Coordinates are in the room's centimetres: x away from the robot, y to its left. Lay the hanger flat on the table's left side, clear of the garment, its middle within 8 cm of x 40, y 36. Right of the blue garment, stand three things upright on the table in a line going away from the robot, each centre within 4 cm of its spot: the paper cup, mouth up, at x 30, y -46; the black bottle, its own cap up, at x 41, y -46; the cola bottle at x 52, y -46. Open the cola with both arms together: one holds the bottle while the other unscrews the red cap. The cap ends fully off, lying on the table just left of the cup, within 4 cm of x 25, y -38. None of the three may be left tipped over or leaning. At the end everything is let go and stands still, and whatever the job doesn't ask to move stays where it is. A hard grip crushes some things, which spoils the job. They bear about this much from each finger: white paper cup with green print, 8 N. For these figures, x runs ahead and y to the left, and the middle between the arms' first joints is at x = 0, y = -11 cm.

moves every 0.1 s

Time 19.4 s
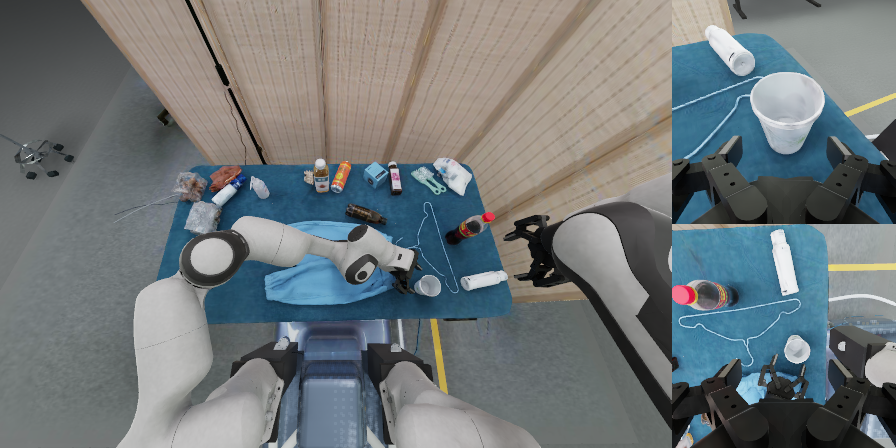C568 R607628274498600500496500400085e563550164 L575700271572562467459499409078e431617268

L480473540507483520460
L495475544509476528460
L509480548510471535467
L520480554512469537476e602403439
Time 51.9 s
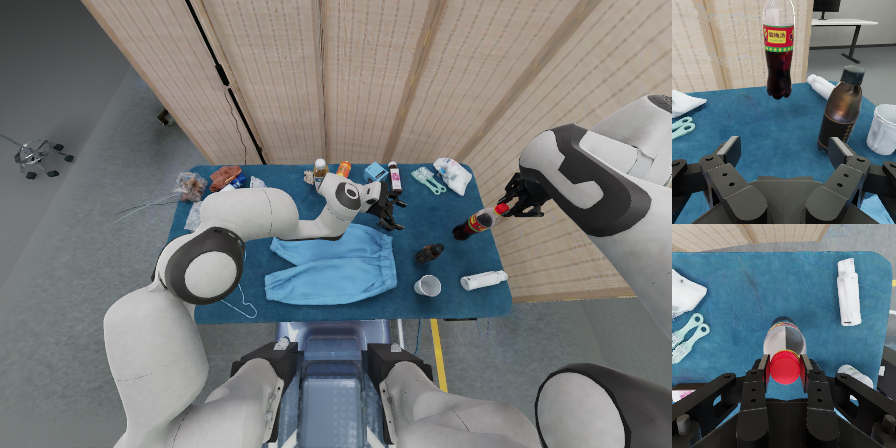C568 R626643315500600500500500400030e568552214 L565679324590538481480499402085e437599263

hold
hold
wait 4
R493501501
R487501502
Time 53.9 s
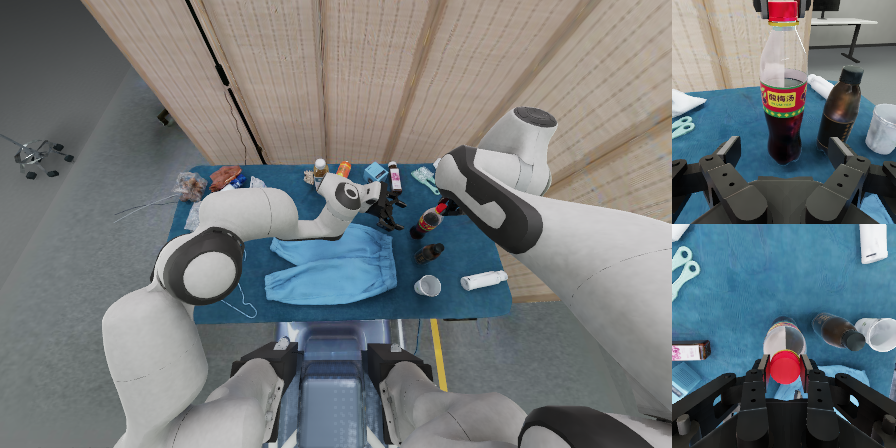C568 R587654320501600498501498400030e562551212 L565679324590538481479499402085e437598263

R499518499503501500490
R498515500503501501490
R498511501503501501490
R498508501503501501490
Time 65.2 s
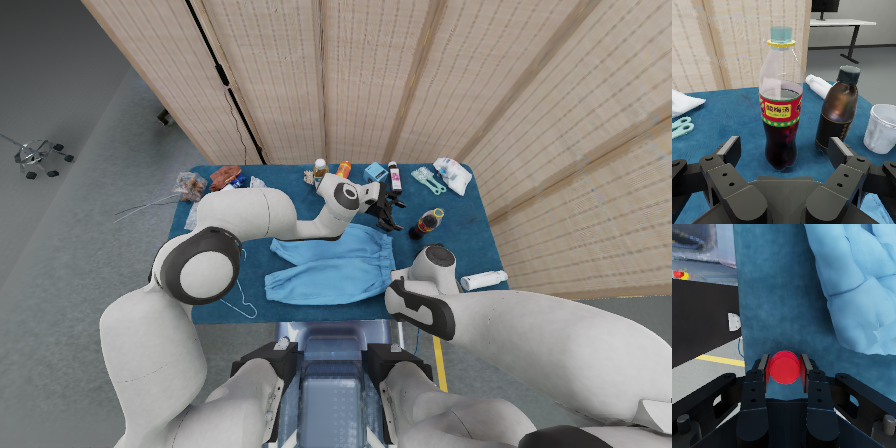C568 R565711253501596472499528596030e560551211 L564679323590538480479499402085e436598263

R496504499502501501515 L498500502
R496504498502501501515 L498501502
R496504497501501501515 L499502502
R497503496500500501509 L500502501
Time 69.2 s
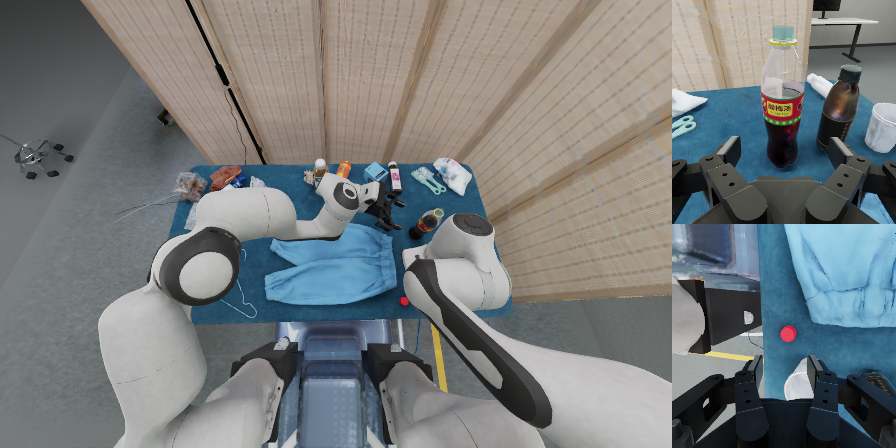C568 R564676261500597474500526596045e568548177 L564679324590538481480500402085e436598263

hold
hold
hold
hold
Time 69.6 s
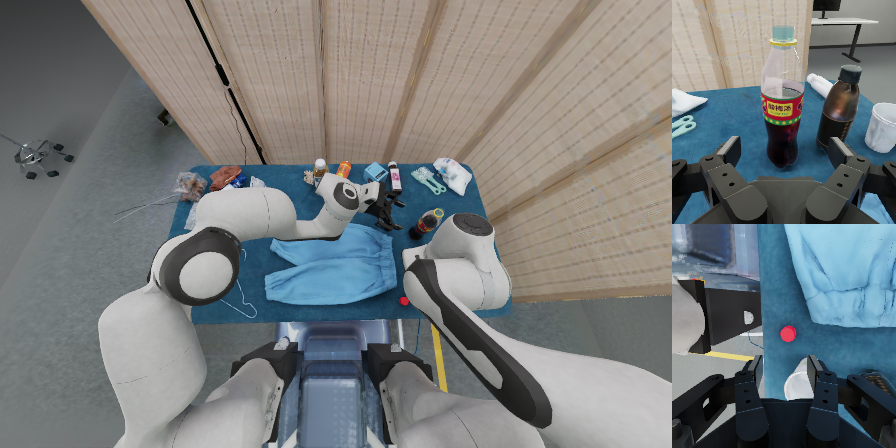C568 R564676261500596474500526596045e568548177 L564679324590538481480500402085e436598263

done
